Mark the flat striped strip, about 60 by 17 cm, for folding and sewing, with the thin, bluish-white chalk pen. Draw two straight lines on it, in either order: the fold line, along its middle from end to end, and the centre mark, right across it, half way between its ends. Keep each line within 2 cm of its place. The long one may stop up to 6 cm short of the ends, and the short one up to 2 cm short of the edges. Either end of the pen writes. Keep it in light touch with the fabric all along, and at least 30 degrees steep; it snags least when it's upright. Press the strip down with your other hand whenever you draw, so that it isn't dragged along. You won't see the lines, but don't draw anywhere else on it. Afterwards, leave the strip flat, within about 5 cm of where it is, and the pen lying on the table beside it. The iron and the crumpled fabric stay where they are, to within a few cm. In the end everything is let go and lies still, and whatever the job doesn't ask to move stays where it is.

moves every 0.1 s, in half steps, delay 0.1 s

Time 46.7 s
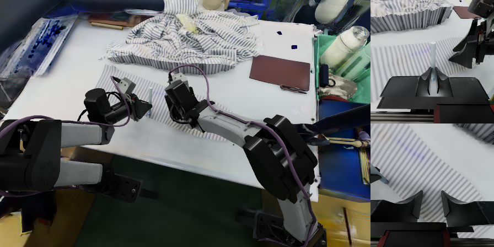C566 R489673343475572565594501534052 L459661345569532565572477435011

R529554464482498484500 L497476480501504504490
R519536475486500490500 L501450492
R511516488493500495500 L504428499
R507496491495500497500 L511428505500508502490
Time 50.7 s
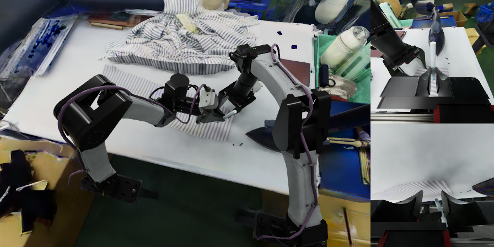C566 R531670337479597484564501423052 L529654324597517482481506402011

R505538477484504498500 L514512510504494499490
R507540477484504498500 L513506508
R507534477486504498500 L511504507
R509532479485504496500 L511506505
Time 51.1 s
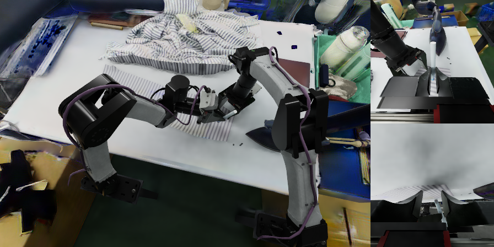C566 R531673337479596484564501423052 L529655325597517483482508402011

R511532478485504494500 L509508505
R513536478485504494500 L509512505
R513538478485504492500 L509512505
R513538478485504494500 L509512505
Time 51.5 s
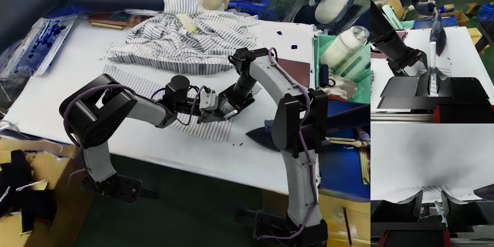C566 R531674337479596483564500423052 L530656325597516483482508402011

R511536478485504494500 L508508503
R511536478485504494500 L508508503
R511536478485504494500 L508508503
R511534478485504494500 L507508505
R511534478487504494500 L506506503
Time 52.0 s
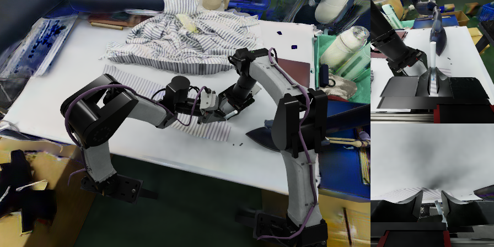C566 R531674337479596483564500423052 L530656325597517484482508402011

R511534478487502494500 L505502505
R511534478487502494500 L503500504
R511534478487502494500 L503498504
R511534478487502494500
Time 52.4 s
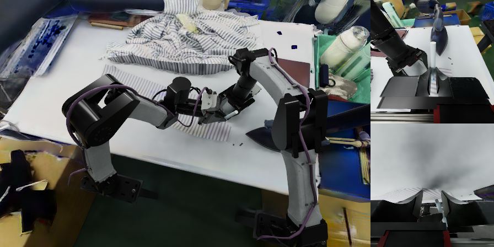C566 R531674337479596483563500423052 L530657326597518486484508402011

R511534478487502494500
R511534478487502494500
R511534478487502494500
R511534478487502494500
R515538480487502492500 L509506495498502498490
R520544481486502490500 L519510491495504497490
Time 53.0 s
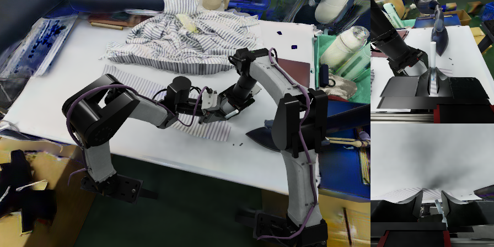C566 R531674337479596483563500423052 L531657326597517486484509402011

R522548481486502486500 L523514491495506495490
R526554482486502484500 L523510491497504492490
R526552482486502484500 L513510494499504492490
R526552482488502486500 L505514495499502496490
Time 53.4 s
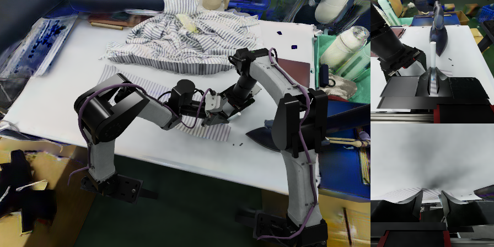C566 R531674337479596483563500422052 L534660325597516484483505402011

R526552482488502486500 L499518494496502501490
R526552482488502486500 L493524491493502505490
R526552482488502486500 L483524496495500509490
R526552482488502486500 L476526499496498513490
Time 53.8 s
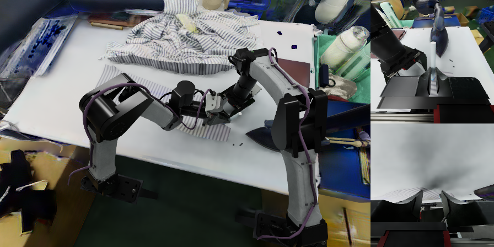C566 R531674337479596483563500422052 L535661325598514484483506402011

R526552482488502486500 L452534507499494518490
R526552482488502486500 L433540509500490526490
R526552482488502486500 L408540521502486530490
R526552482488502486500 L388540526504482532490
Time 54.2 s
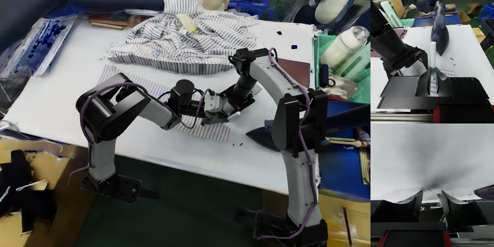C566 R531674337479596483563500422052 L532661327597517486484508402011

R526552482488502486500 L411542514502486528490
R526552482488502486500 L411540510503488524490
R526552482488502486500 L407538511505488522490
R526552482488500486500 L416536506501490518490
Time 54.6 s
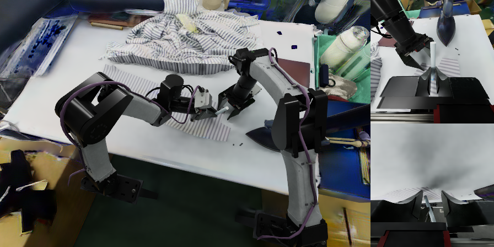C566 R531674337479596483563500422052 L522661332597524494491513401011

R526552482488500486500 L410532508500488516490
R526552482488500486500 L406532507502486516490
R526552482488500486500 L419532499500488514490
R526552482488500486500 L414530504500486512490
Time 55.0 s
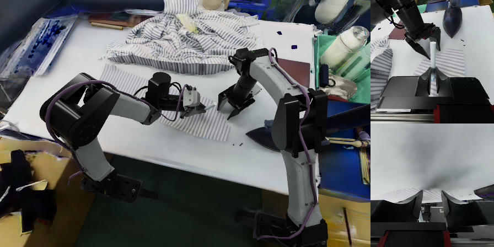C566 R531674337479596483563500422052 L511661338596526502497518402011

R526552482488500486500 L412530506500486512490
R526552482488500486500 L419530501498488512490
R526552482488500486500 L414530504498486512490
R526552482488500486500 L413530502497486510490
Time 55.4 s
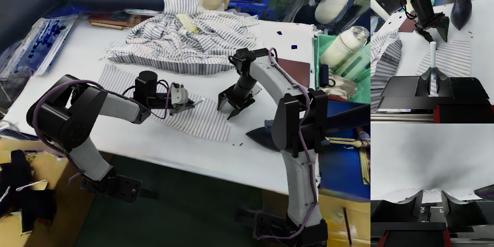C566 R531674337479596483563500422052 L502661343596527510504522402011

R526552482488500486500 L425528496495488511490
R526552482488500486500 L419528499495486509490
R526552482488500486500 L415528502497484508490
R526552482488500486500 L426528494495486509490
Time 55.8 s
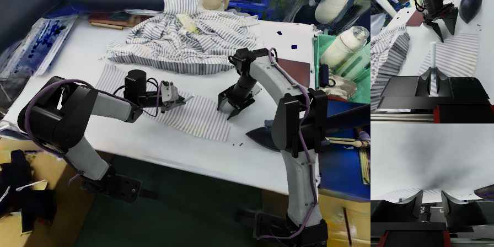C566 R531674337479596483563500422052 L492661347594528519512525404011

R526552482488500486500 L423526497495484509490
R526552482488500486500 L419526499497482508490
R526552482488500486500 L429526496495484509490
R526552482488500486500 L425524500495482507490
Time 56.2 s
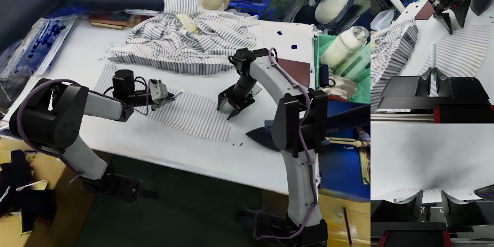C566 R531674337479596483563500422052 L482661352592528528520528406011

R526552482488500486500 L424524503495482507490
R526552482488500486500 L431524498495484507490
R526552482488500486500 L427524500495484507490
R526552482488500486500 L426524502495484507490
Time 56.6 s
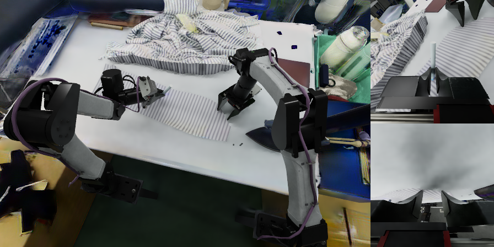C566 R531674337479596483563500422052 L472662357589528537529530409012

R526552482488500486500 L435524499493486505490
R526552482488500486500 L430524504493484505490
R526552482488500486500 L428524508491482505490
R526552482488500486500 L436524507491484505490
